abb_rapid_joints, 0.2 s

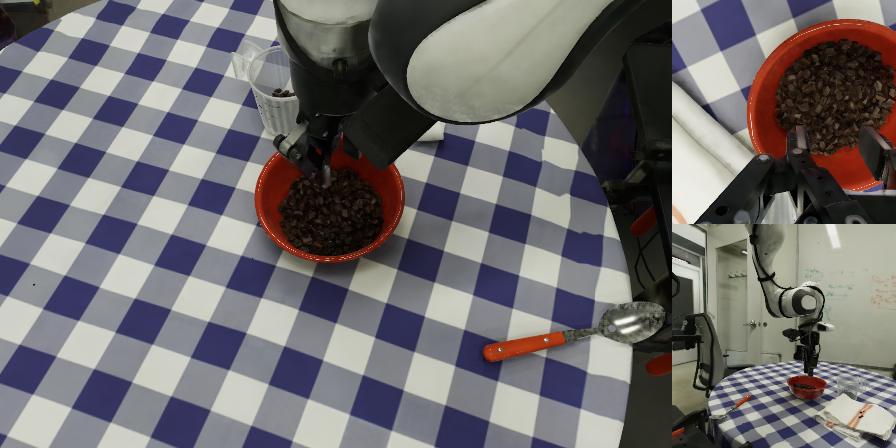R joints 2 25 -5 -123 5 148 32, 569 -32 99, 0 2 -100, 62 78 2, 39. Camera 543 278 564, 4 -46 -89, -100 -8 0
MoveAbsJ [1.9,24.7,-5.4,-123.1,4.8,148.1,32.4], vmax, fine, tool0;
g_MoveTo 39.2;

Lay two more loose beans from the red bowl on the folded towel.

MoveAbsJ [3.1,24.8,-6.6,-124.4,3.3,149.6,34.3], vmax, fine, tool0;
g_MoveTo 38.3;
